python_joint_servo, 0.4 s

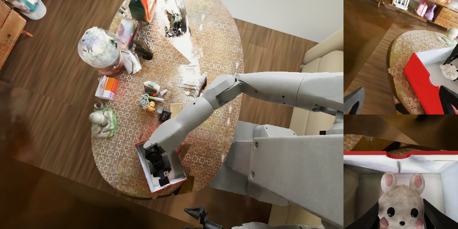R joints -41 -15 61 79 8 -14 78, 487 160 111, -34 54 -77, 84 54 0, 47. L joints -46 2 18 -136 29 25 5, 349 324 185, 94 -3 -35, 8 -95 29, 89. Camera 482 -10 980, 3 -16 -99, -98 -20 0
right.servo_j([-0.717, -0.263, 1.070, 1.387, 0.131, -0.249, 1.356])
right.gripper.move(0.047)
left.servo_j([-0.799, 0.041, 0.319, -2.365, 0.513, 0.433, 0.093])
left.gripper.move(0.089)

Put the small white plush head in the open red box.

right.servo_j([-0.676, -0.239, 1.093, 1.296, 0.148, -0.169, 1.303])
right.gripper.move(0.040)
